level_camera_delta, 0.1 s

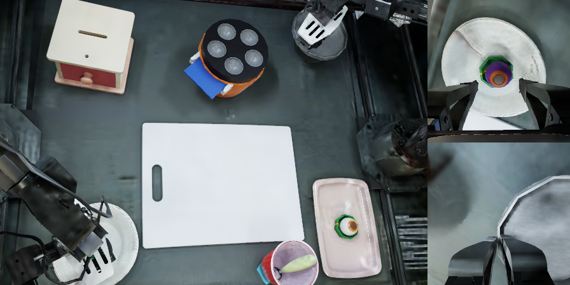R 414 780 533, -1 100 0, 69 1 72, 2. L -48 791 59, 1 100 0, -51 1 86, 53. Camera 854, 22 92 32, 97 -23 0

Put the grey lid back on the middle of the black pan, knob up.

R500474499500500500498 L505466511494490500495
